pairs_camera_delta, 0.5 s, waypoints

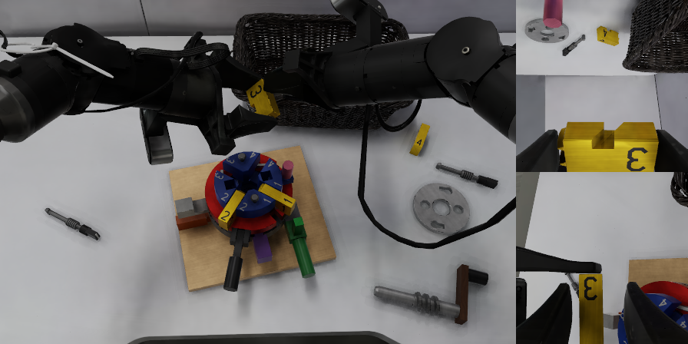R 29 -102 576, -74 -2 68, 67 14 73, 31. L -1 -81 583, 78 6 63, -26 -87 41, 52. Camera 698, 1 -50 -87

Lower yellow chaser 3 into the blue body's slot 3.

R: position x=-12 y=-2 z=+8 rotation rx=+0.5 ry=-0.5 rz=+0.3 grip=-1 | L: rotation rx=+0.1 ry=-0.1 rz=-0.1 grip=-41
